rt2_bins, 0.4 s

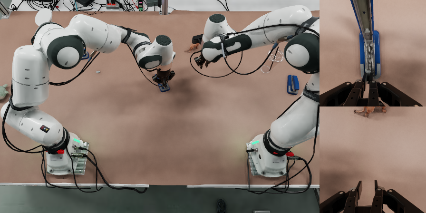R 459 -224 91, -1 -1 -100, 32 -95 0, 32. L 361 11 51, -5 -2 -100, 32 -95 1, 10. Camera -286 19 1137, 42 1 -91, 1 -100 -1

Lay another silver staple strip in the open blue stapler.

0 128 128 128 128 128 128 163 130 126 127 129 127 130 255
